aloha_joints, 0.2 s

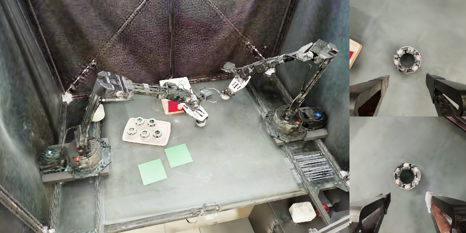R joints -54 -8 52 2 24 -2, 251 -283 63, 30 22 -93, 60 -80 0, 52. L joints 9 28 0 12 41 -28, 105 -56 61, 19 -33 -92, -88 -48 0, 52. Camera -703 218 1040, 65 -13 -75, -20 -98 0
[0.158, 0.489, -0.003, 0.206, 0.723, -0.492, 0.98, -0.939, -0.144, 0.901, 0.026, 0.413, -0.034, 0.98]

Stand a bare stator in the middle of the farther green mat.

[0.176, 0.588, -0.080, 0.201, 0.704, -0.479, 1.00, -0.939, -0.143, 0.901, 0.026, 0.413, -0.035, 1.00]
